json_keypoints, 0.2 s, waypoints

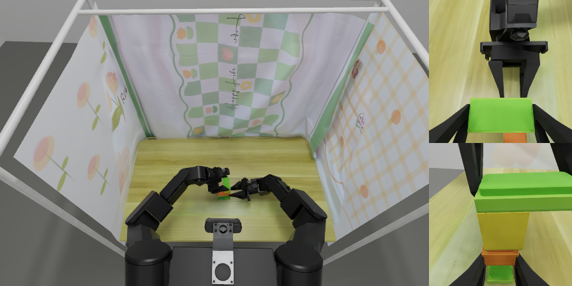R 416 -39 52, -10 97 -24, 99 11 0, 28. L 431 -15 124, 11 -71 -69, -99 -12 -3, 63. Camera -99 4 1249, 56 3 -83, 2 -100 -2
{"right": {"points": [428.9, -155.2, 80.4, 392.5, -41.9, 51.7, 440.3, -36.7, 51.9]}, "left": {"points": [418.0, 70.3, 207.5, 390.0, -20.1, 122.9, 472.0, -10.3, 125.7]}}

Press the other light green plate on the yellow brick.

{"right": {"points": [428.9, -155.2, 80.3, 382.2, -43.1, 51.5, 450.5, -35.6, 51.8]}, "left": {"points": [416.6, 70.6, 203.2, 378.7, -20.1, 117.9, 478.7, -8.1, 120.2]}}
